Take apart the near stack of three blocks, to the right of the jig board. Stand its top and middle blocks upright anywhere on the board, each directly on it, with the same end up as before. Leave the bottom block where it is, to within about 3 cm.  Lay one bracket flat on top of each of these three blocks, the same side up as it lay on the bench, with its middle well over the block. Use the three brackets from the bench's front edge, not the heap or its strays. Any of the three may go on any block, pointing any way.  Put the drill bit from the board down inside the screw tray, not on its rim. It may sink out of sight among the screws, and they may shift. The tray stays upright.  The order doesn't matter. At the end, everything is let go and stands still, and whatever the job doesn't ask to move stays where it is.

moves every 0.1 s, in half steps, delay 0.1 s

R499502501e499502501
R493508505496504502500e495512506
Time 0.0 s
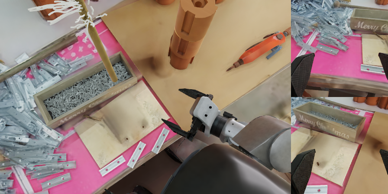C574 R517657291418532548551499586083e590624249 L471658234432530567571502570082e533625174

R484516509490506505500e491524513
R475528513486510506500e486536519
R467538513481512507500e479544527
R457546510476512506500e471550533
R448552505470510503500e464554540
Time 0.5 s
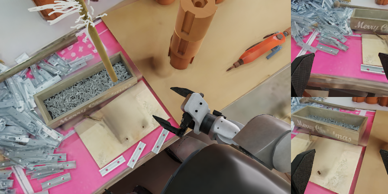C574 R509662294419531550555510583083e586631254 L471658234432530567571502570082e533625174

R438558498470508500500e455556545
R429560490470504495500e445554550
R420558482473498492500e437552553
R416556474475492486500e431544557
R416550468479488481500e424536558
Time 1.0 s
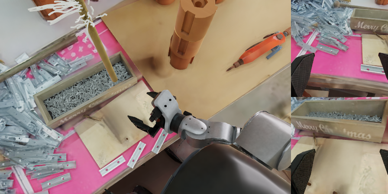C574 R490673293420542544556525579083e572643267 L471658234432530567571502570082e533625174

R420546467485486478500e420528557
R426538466493484475500e418518556
R433530470500484473500e418510550
R440522474505484473500e421502547
R449516482510484474500e425494543
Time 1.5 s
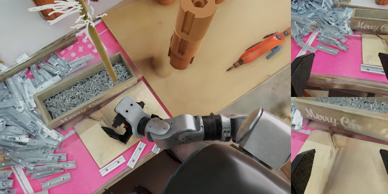C574 R474678287424555534551518584083e556647277 L471658234432530567571502570082e533625174

R457510488513486477500e431490538
R464502495514488478500e441486530
R470498500513490482500e449486524
R478496504512494487500e463488518
R485494505508496494500e475490513
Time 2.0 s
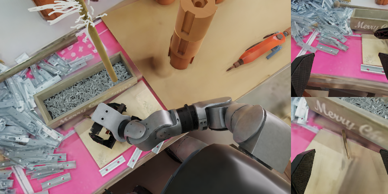C574 R467679286429563533544502590083e544645284 L471658234432530567571502570082e533625174

R490492505e486494506
R492490506
R491490510
R491488510
R491488510
R491488510
R489488509
R491488510
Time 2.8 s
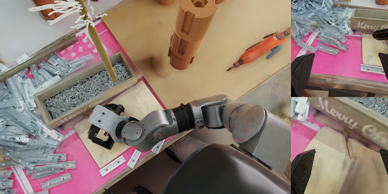C574 R467679285430563532542501591083e542645285 L471658234432530567571502570082e533625174

R495492509
R493492507
R493492507
R493492507
R495492509
R495492509
R495492506
R495492506
R495492506
R496494504
R496494504
R497496503
R497496503
R497496503
R497496503
R497496503
R497496503
R499496501
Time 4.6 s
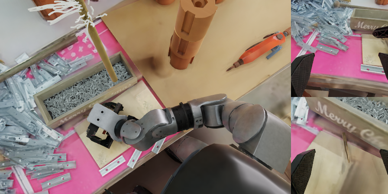C574 R466679286430563533543500590083e542645285 L471658234432530567571502570082e533625174

hold
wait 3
R496506502500502500460
R495510503500502500460
R496512507501502499460
R493512505501500499477
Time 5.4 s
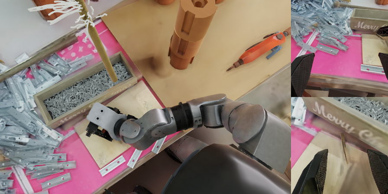C574 R466680287430563534544500590037e541645285 L471658234432530567571502570082e533625174

R493512505503500500490
R493512505
R495512503
R493514502500500500500
R493510502
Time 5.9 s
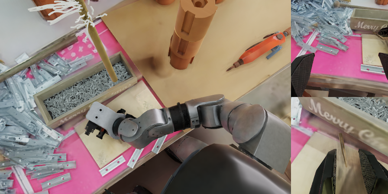C574 R465682288431563534545500590027e540645285 L471658234432530567571502570082e533625174

R495512503
R495514503
R496510502
R497510500
R499512499
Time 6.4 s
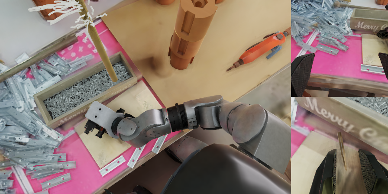C574 R464685289431564534545501589027e539645284 L471658234432530567571502570082e533625174

R499516499
R498516496
R500516497
R500518497
R503520497
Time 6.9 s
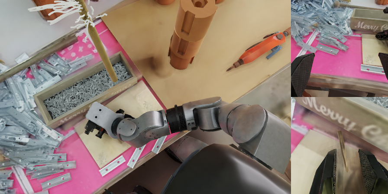C574 R463687289430562535545501589027e539645283 L471658234432530567571502570082e533625174

R500500500500500500500
R500500500500500500500
hold
hold
hold
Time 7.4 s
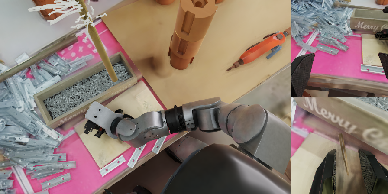C574 R462686289429561535545502589027e539645283 L471658234432530567571502570082e533625174

R501504499
R501504499500500500473
R501502499500500500473
R501502499500500500488
R503502497
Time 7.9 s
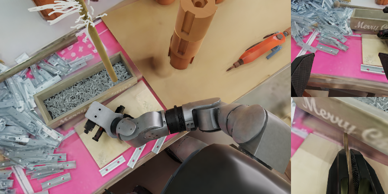C574 R462687289429561535546502589005e539645283 L471658234432530567571502570082e533625174

R503502497
hold
R503502497
R501502496
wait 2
R502480494496496496496
R505460491490494494496
R505426494477492490496
R504402504470490489496
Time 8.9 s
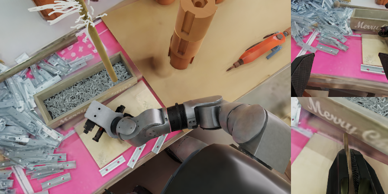C574 R463681289431565530544505590005e539643286 L471658234432530567571502570082e533625174

R502422528468488488496
R499454550470488489496
R495480565472490489496
R494496573472492489496
R494506573474494490496
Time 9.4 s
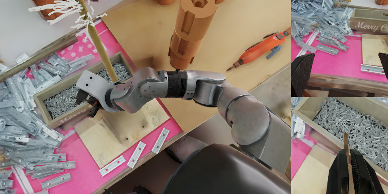C574 R462671300435575511537519591005e536635297 L471658234432530567571502570082e533625174

R496512571477496493496
R499510547487500497496
R501522535494502498496
R499524526
R496524529500502500496
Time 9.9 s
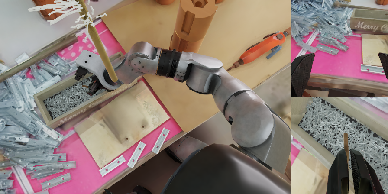C574 R463677309439579500536528589005e532629301 L471658234432530567571502570082e533625174

R494518522
R494506519
R495504514
R494504513
R492506512
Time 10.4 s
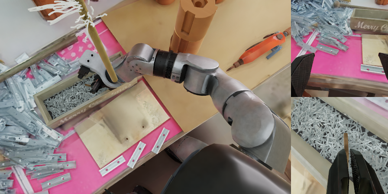C574 R463681310439579500536528589005e531629300 L471658234432530567571502570082e533625174

R494506513
R494504513
R494502513
R494498510
R494494510
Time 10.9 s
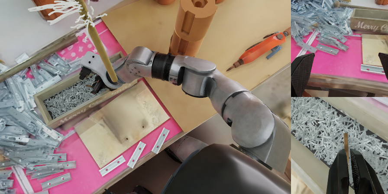C574 R463684311439579500537528589005e530629299 L471658234432530567571502570082e533625174

R492490509
R493490507
R493488507
R493488507
R493488507
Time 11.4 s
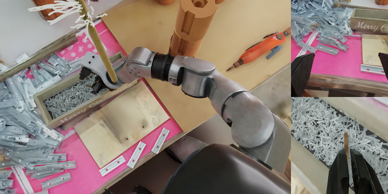C574 R463684311439579500536528589005e530629299 L471658234432530567571502570082e533625174

R495490509
R495490509
R495490509
R495490509
R495490509
R495492509
R498494506
R499496504
R497496503
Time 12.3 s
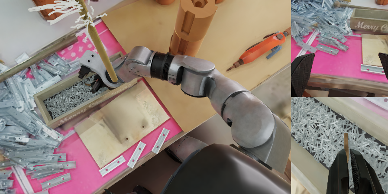C574 R462683311438579501536528589005e529629299 L471658234432530567571502570082e533625174

R500496503
R500498503
R499496501
R500498503
hold
R500498503499500499530
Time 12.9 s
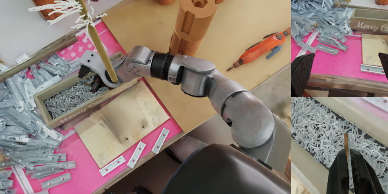C574 R462683312438578501536528589009e529629299 L471658234432530567571502570082e533625174

R500498503499500499530
R500500503499500499521
hold
hold
hold
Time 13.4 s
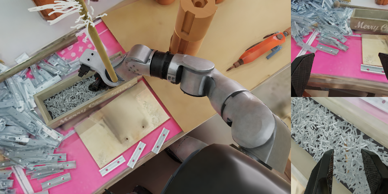C574 R462683312438579500537528589034e530628300 L471658234432530567571502570082e533625174

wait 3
R501478499
R501456499501500501500
R516422491504498511500
R536404484507498519500
R562398478512496526500
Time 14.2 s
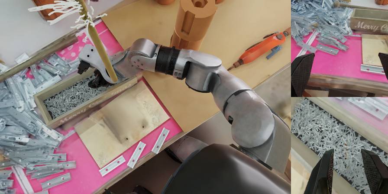C574 R466673313437577504536524590034e538628302 L471658234432530567571502570082e533625174

R572396473513494530500
R582398477515494532500
R582398477513494533500
R584398481513494533500
R584398484515494535500
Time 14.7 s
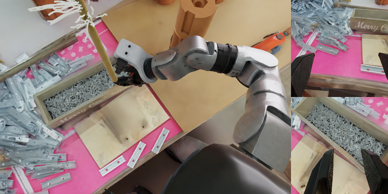C574 R487656309424564510529521593034e565625301 L471658234432530567571502570082e533625174

R583396485518496534500
R583392488519496536500
R583388496525496535500
R587390502527496532500
R592396502529496531500
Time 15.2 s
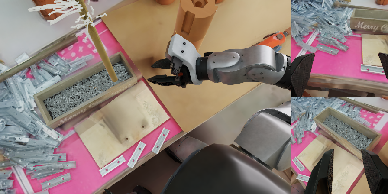C574 R508636306411543513523519595034e589617284 L471658234432530567571502570082e533625174

R596404497527496527500
R601414501527500524500
R601418504525500520500
R589436526521508516500
R575452542516514512500
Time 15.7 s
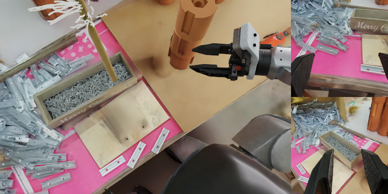C574 R528617306404519518520507598034e596616263 L471658234432530567571502570082e533625174

R566464553511518512500
R553476561508522509500
R539486561506522505500
R529494555503520503500
R524500548501518501500
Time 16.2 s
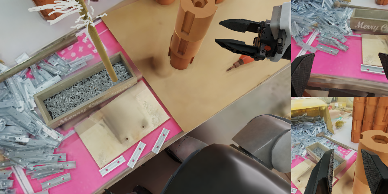C574 R536610318405508530531502595034e595618262 L471658234432530567571502570082e533625174

R521502540500516500500
R516504525500510497500
R514504520500508497500
R512504519500508497500
R511504521500510497500
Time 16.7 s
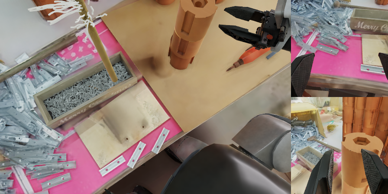C574 R538610323407504536536502593034e595619265 L471658234432530567571502570082e533625174

R511504521498510496500
R511504521500508497500
R513504522500508497500
R512504516498508496500
R510504509500506494500
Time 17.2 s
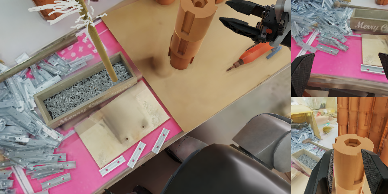C574 R539610327409503540540501591034e594620266 L471658234432530567571502570082e533625174

R507504504500504494500
R509504502498504496500
R509504502498504496500
R509504502
R509504502498502496500
R509504502498502496500
R509504502498504496500
R507504501498504493500
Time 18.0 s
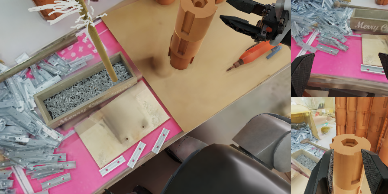C574 R539610328409503541541501591034e594620267 L471658234432530567571502570082e533625174

R507504501498502493500
R509504502497502495500
R510504504
R510504504498504496500
R509504502
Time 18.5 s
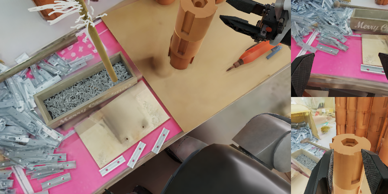C574 R539610328409503541541501591034e595620267 L471658234432530567571502570082e533625174

R507504501
R507504501
R507504501
R509504502
R509502502
R507502501
R507502501
R507502501
R507502501
R507502501
R507502501
R496520510498502496540
